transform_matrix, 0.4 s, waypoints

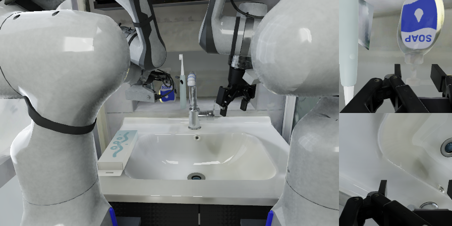R 483 -148 88, 14 10 -99, -56 83 0, 89. L 701 114 174, 87 -41 -28, 42 91 0, 50. Camera -305 -6 375, 94 9 -34, 8 -100 -5
right matrix: -0.814 -0.564 0.139 0.483 -0.555 0.826 0.096 -0.148 -0.169 0.001 -0.986 0.088; gripper: 0.089
left matrix: -0.258 0.423 0.869 0.701 0.119 0.906 -0.406 0.114 -0.959 -0.001 -0.284 0.174; gripper: 0.050

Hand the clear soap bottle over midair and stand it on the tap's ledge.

right matrix: -0.815 -0.563 0.140 0.483 -0.554 0.827 0.096 -0.148 -0.170 0.000 -0.985 0.088
left matrix: -0.289 0.404 0.868 0.740 0.125 0.915 -0.384 0.100 -0.949 -0.002 -0.315 0.164
